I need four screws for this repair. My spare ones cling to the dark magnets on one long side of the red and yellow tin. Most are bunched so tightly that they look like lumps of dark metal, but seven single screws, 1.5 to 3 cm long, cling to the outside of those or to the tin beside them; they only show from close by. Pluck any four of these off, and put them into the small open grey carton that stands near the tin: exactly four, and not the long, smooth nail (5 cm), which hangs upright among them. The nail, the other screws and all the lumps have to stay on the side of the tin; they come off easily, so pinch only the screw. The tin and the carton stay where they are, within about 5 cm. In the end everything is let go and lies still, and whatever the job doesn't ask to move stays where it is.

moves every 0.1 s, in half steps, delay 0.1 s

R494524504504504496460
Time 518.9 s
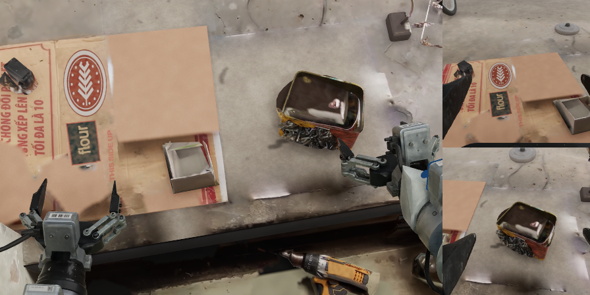C568 R552703345479556580596497527102e635667222 L445706326499528596600503500101e445679163

R487550509506508492460
R475584509507512488460e464548528
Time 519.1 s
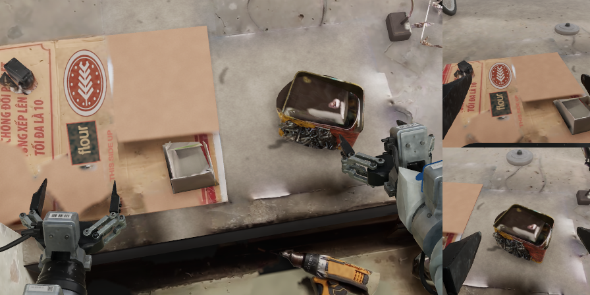C568 R552705346483554582597494525083e634669223 L445706326499528596600503500101e445679163

R473596512511516487460e450558531
R469608510511516485460
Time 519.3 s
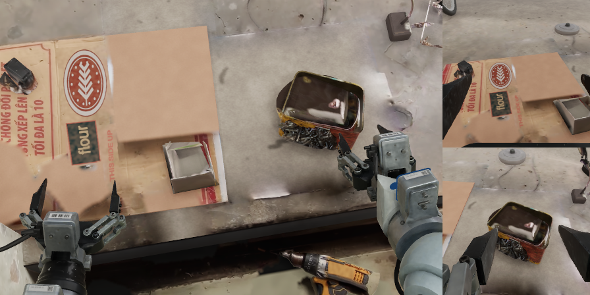C568 R550712348490551585598488519056e629675225 L445706326499528596600503500101e445679163

R473614512511516485463
R475616515511516485478
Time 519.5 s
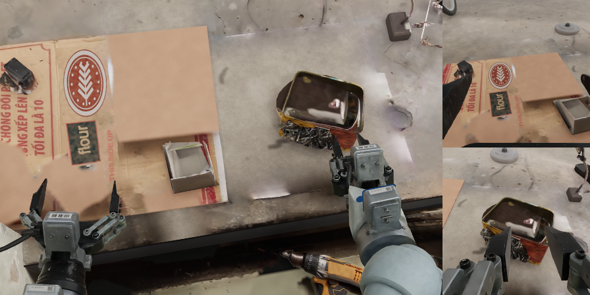C568 R547722349498547588598482512029e622681226 L445706326499528596600503500101e445679163

R479616515509518483490
R481614517509518483500
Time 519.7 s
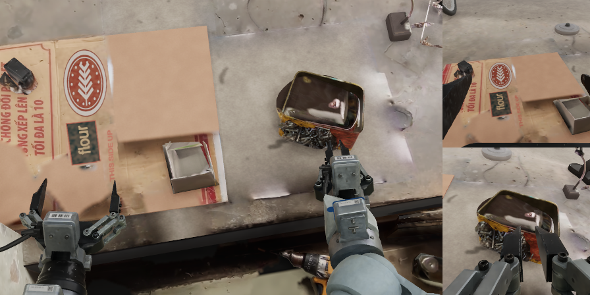C568 R545732351506543590597477505014e613688227 L445706326499528596600503500101e445679163

R483614519511518483500
R491614521511518481500
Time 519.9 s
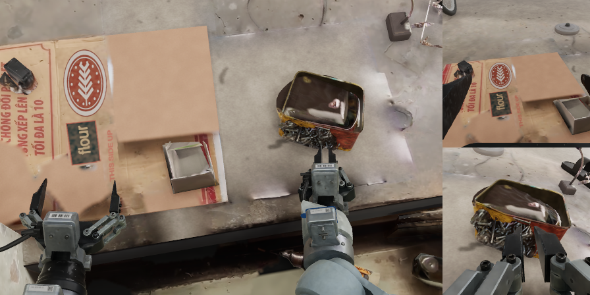C568 R543740353512539591596473499013e606693228 L445706326499528596600503500101e445679163

R495616524511516481500
R503592522509512485500
